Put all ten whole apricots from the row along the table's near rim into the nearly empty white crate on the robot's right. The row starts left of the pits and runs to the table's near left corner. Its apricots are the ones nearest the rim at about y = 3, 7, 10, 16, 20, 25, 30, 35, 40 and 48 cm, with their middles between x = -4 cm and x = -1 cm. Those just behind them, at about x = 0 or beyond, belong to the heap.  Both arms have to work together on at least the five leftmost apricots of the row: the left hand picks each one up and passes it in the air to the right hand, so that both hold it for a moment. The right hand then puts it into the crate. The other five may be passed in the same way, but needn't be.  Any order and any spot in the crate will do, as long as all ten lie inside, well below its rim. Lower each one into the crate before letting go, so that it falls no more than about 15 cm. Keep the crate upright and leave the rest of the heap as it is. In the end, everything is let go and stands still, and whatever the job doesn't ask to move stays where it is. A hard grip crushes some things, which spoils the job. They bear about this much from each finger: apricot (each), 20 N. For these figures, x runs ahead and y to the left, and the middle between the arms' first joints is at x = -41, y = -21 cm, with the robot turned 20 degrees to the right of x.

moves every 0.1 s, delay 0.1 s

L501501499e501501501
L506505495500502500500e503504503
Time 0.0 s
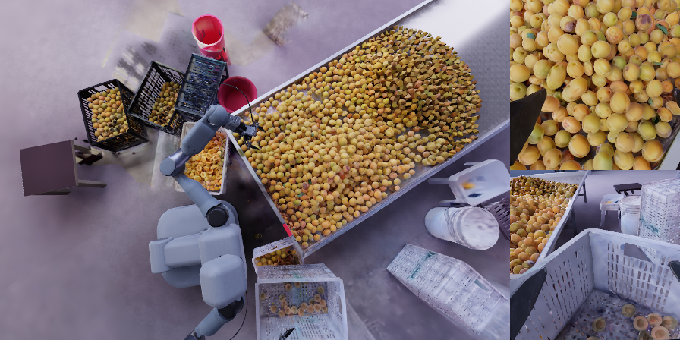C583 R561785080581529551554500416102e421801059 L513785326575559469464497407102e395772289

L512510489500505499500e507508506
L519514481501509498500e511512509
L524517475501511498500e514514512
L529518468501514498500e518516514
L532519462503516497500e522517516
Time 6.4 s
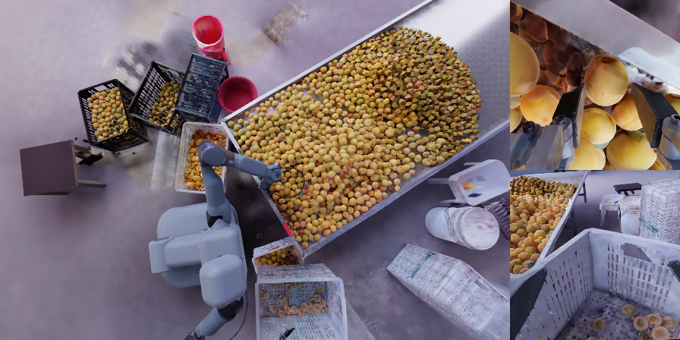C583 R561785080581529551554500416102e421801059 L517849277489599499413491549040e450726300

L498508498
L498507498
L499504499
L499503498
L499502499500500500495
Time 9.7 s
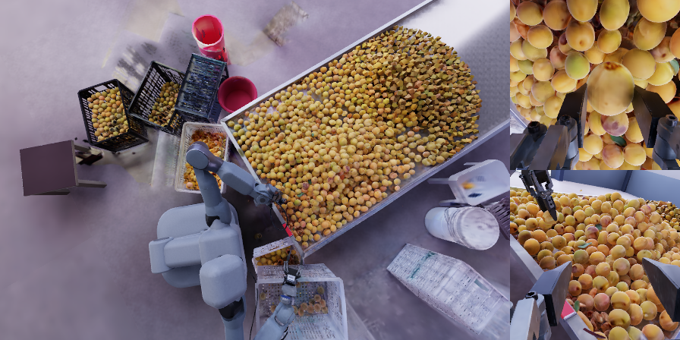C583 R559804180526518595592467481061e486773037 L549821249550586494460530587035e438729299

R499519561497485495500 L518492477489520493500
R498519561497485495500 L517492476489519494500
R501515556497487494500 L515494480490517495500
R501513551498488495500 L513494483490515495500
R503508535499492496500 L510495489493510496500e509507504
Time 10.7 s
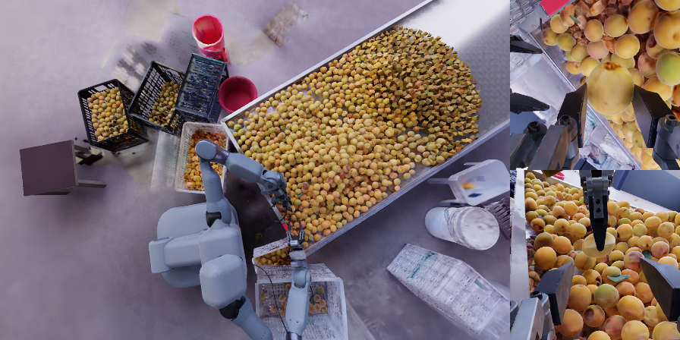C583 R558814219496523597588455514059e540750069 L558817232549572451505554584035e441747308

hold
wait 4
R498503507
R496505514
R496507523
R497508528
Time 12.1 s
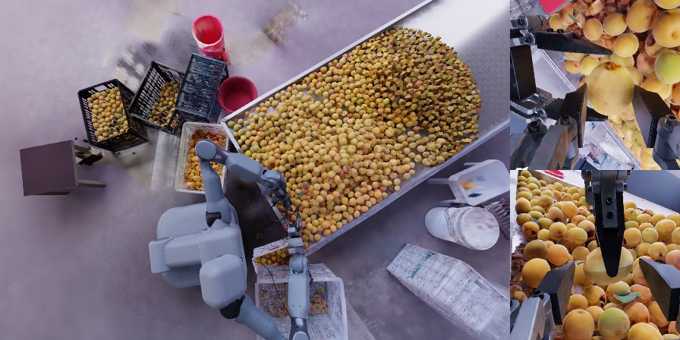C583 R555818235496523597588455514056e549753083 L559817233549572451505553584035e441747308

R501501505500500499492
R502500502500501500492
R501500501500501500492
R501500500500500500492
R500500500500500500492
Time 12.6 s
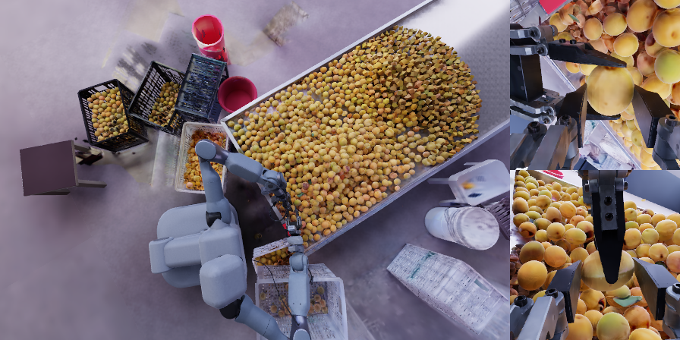C583 R555819237496523597588455514044e551753085 L559817233549572451505553584035e441747308

R501500500500500500492
R501500500500500500495
R501500500500500500495
R501500500500500500506
hold
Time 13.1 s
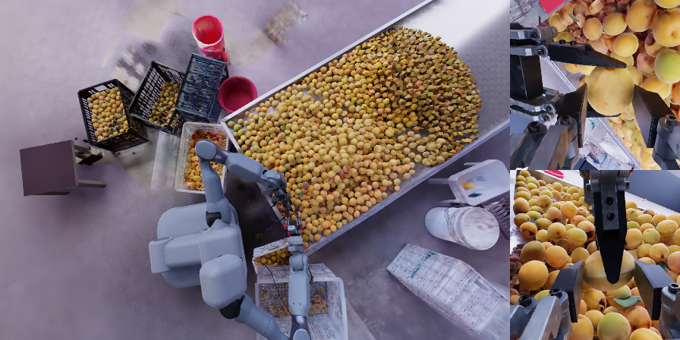C583 R555819237496523597588455514041e551753085 L559817233549572451505553584035e441747308

hold
hold
L500500499500500500515
L500500499500500500515
L500501499499500500511
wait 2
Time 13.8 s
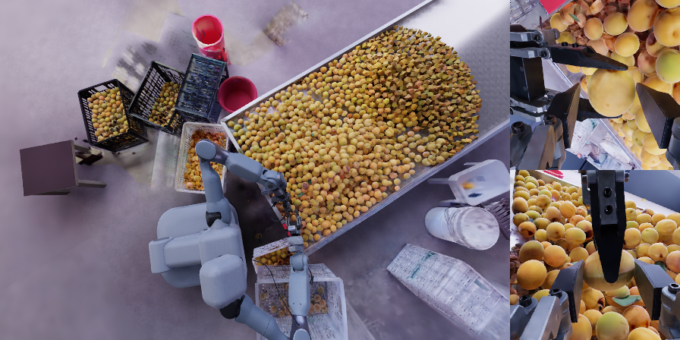C583 R556819237496523597588455514041e551753085 L559817232549572451506554584049e441747308

hold
hold
L497496504502498501500
L495492507504495502500
R500498489499502500500 L489485513508492503500e487450478
R501495478498504501500 L484483517510489505500e482436467
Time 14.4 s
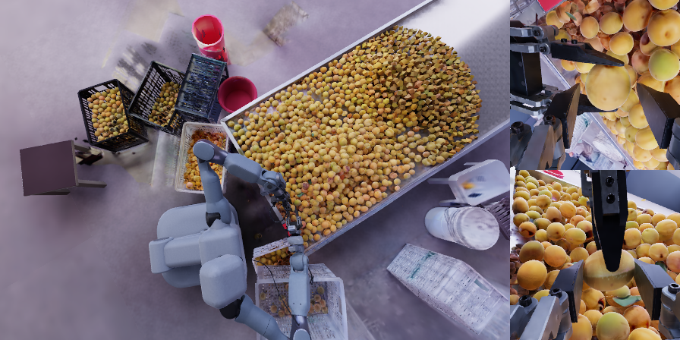C583 R556819236496523597589456514041e549753082 L557815235550575456499551586049e439742305

R507489457496506502500 L481489522512488506500
R510486441493508502500 L479498523512488506500
R517484435493510502500 L478507524512487506500
R517484437494509503500 L477513524512487506500
R522486436493510503500 L477515522511488507500
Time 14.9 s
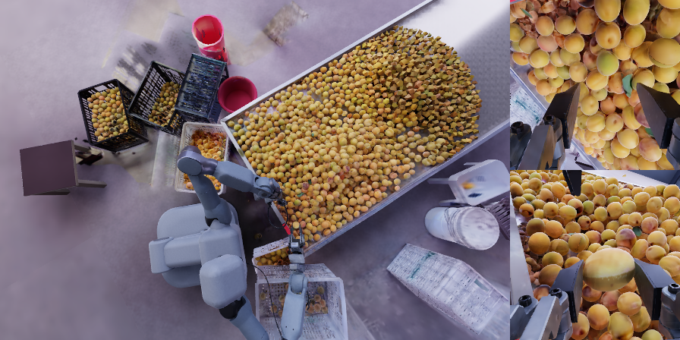C583 R562814210509533594592461506041e530750060 L548813247548586485473531591049e432717290

R524485436493510502500 L479515520511488507500
R524483437494510502500 L480515521512488506500
R526484437494510502500 L478515520512488507500
R527484436494511502500 L476516521509488510500
R529483435494511502500 L477517522507489512500
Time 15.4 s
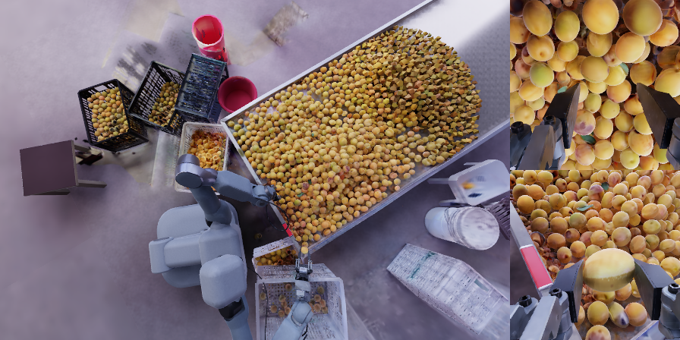C583 R573808175522547586594467494041e502759040 L537820259537592513449508586049e435704278

R528484435494511502500 L478516525506489513500
R529487434493511502500 L478515526505489513500
R528493433493511502500 L477516528505489513500
R528498432494511502500 L475518529505489514500
R527506433494512503500 L478516526504489513500
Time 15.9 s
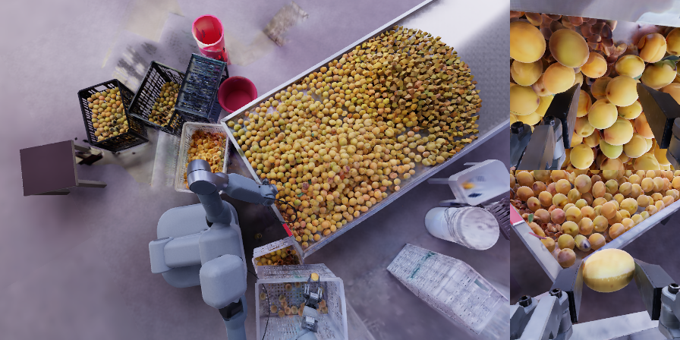C583 R585805141534560573593470481041e487772036 L524829272511595528434486573049e449698272

R526510433494512503500 L482513523504490511500
R522513440494510502500 L488509517503493507500
R520517446495509502500 L492506510502496505500e512502503
R513513463497506502500 L496502505501498503500
R508509476498504502500
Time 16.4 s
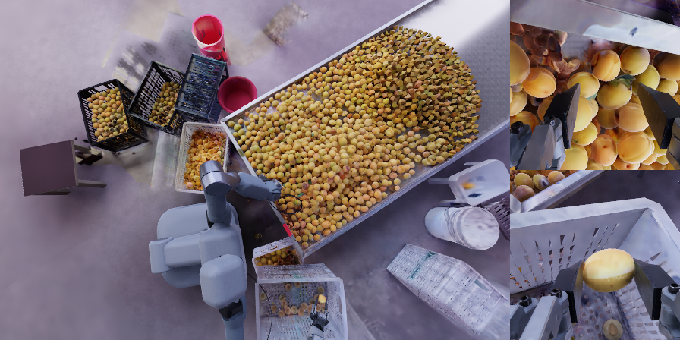C583 R595812110543569559590471468041e482777035 L517834281492594533428472563049e460697271

R503503490
R501501496
hold
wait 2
R501505499 L500504501501498499495
R500510500498500501500 L500507502501496498495
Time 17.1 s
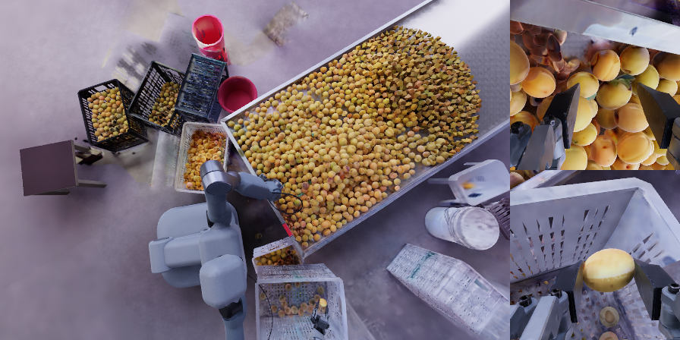C583 R597814106543570557590472467041e482777035 L517834281492594533427472562049e461697272

R500522500497500502500 L497514503500493498492
R500530501496500503500 L496518505500490498492
R499535500495500504500 L495518505500491498493
R499534501495500503500 L497515505500493498500
R498534501495500503500 L497513504500496499500
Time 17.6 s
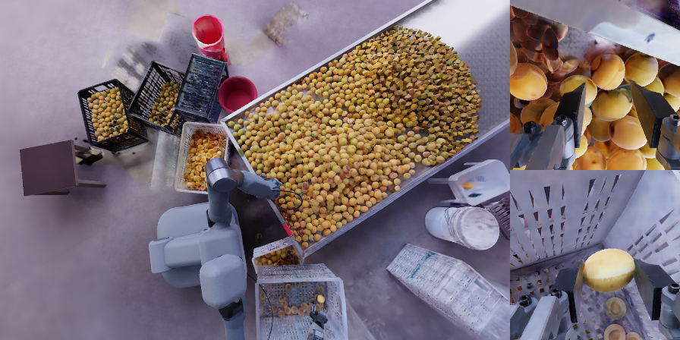C583 R597826105540575552591473468041e484775035 L516841283492594533418475552038e466700274

R498535501495500504500 L498512504
R499534501495499504500 L498511504
R498535500495499504500 L498510504
R499535499495500504500 L499509503
R499535499496501504500 L499509503
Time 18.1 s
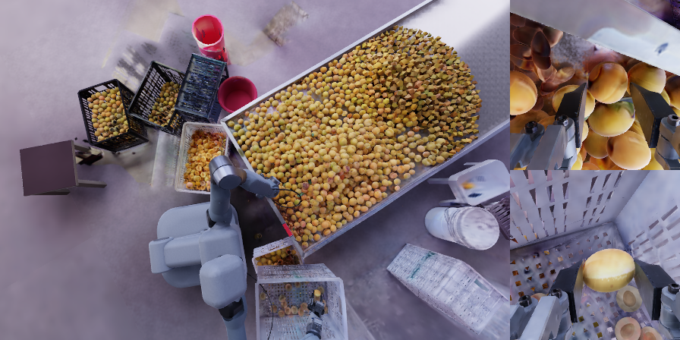C583 R596844106535582545593476471041e489770036 L516847285492594533417475550037e469702277

R499534499496500503500 L499508504
R499535498495500503500 L499507504
R499532499495500503500 L499506503
R499529499496500503500 L499506502
R499520499497500503500 L499504502
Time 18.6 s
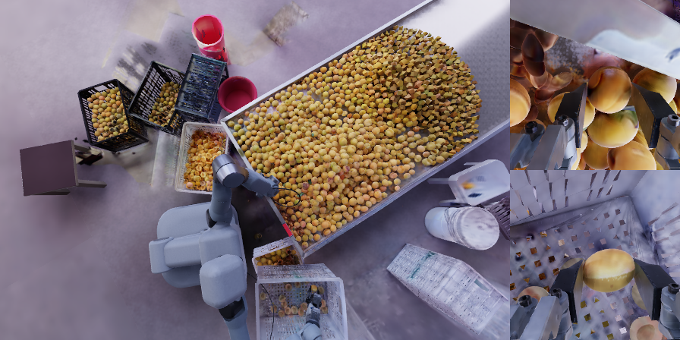C583 R596860105531587539594479472041e497765038 L515850286492594533417475550037e472704278

R499513498 L500502502
R501505499499501500525 L500501502500500500495
R500503499500501500525 L500501501500500500495
R500501501500500500518 L500500501500500500492
R500500500500500500505 L500500501501500500492
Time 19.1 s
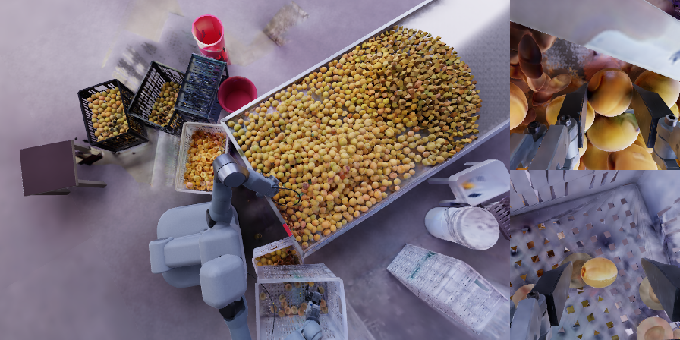C583 R596865105529588536594480472063e500764039 L515851286492594533417475550035e472704279

L500500501501500500492
L499500500500500500495
L499500500500500500506
hold
hold
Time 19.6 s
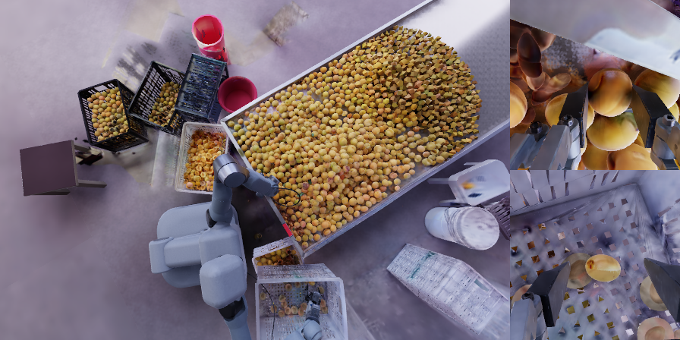C583 R596865105529588537594480472065e499764039 L515851286492594533417475550033e472704278

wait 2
R500489501502498499495 L500497500
R500477501503497499495 L500493500
R502453501506495498492 L501485500
R503435501508493496493 L502480501
R505426500510493495495 L503475501500501498500
R504426500510493495500 L503472500500502497500
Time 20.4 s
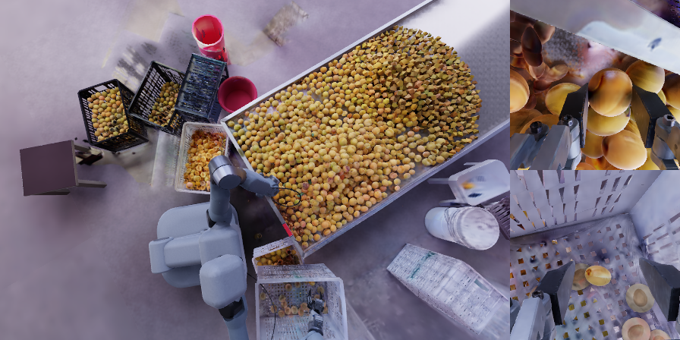C583 R595845106527584547596480479057e494767037 L515845286492594533417475550033e466701276

R503426503510493495500 L509464495498507492500
R501427508510492495500 L515458489497512488500
R495437526511491495500 L523465478497513485500
R489447543511491495500 L528475469496513485500
R480468557510490496500 L530484462496513487500
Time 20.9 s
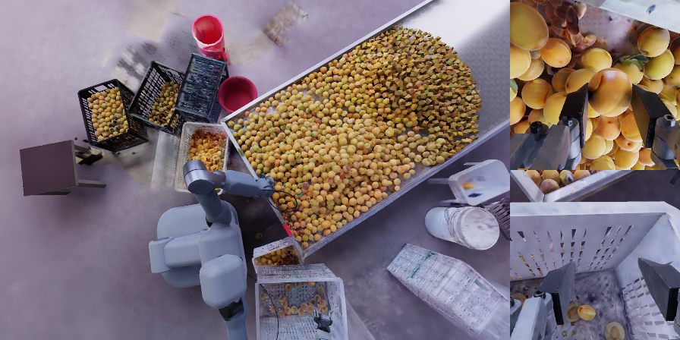C583 R594810114525570567596476489056e492767037 L522828280513595528424491565033e444699272

R478481565510490495500 L532487461496513487500
R474496568510490496500 L531490461496514487500e490515518
R472501569509490497500 L531490462496513487500e494517521
R470508569508491498500 L527492466492515490500
R470511569508491497500 L522493471490517492500
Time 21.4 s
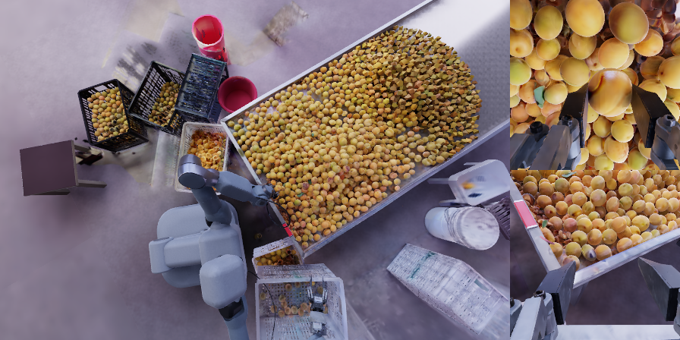C583 R584801148519554582595469498056e496764038 L537823260539591513443513581033e436705279

R468515568508491498500 L522492477489515493500
R468516567508490498500 L522492477489515493500
R469517567508490498500 L524491477489516492500
R470516566509491498500 L523491476489516493500
R469516566509491498500 L523492477489515493500
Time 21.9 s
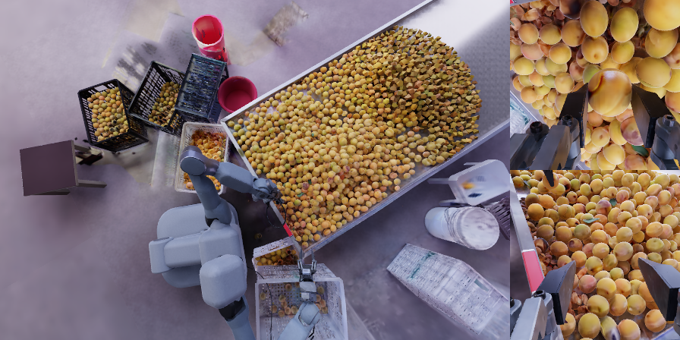C583 R572807184510538592592462506056e511758045 L548820245549585481474535590033e434719292

R469516566508491498500 L524492477489515493500
R471513560508491498500 L521493479490514494500
R474512554508492498500 L519493483491513494500
R485509536505495499500 L514495489494508496500
R490506522503497500500 L510496495496504497500e512494499
